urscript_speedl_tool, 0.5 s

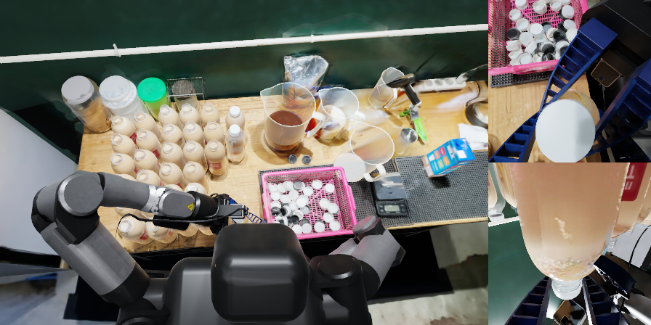R -10 926 193, -70 -20 69, -70 2 -71, 37. L -19 977 197, 61 80 -1, -2 0 -100, 70. Camera 1144, 0 92 38, 100 0 0

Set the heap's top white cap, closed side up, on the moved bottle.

speedl(in_tool([0.013, -0.001, -0.002, 0.00, 0.00, 0.00]), a=5) # right
rq_move(173) # right
speedl(in_tool([0.000, 0.000, 0.000, 0.00, 0.00, 0.00]), a=5) # left
rq_move(181) # left
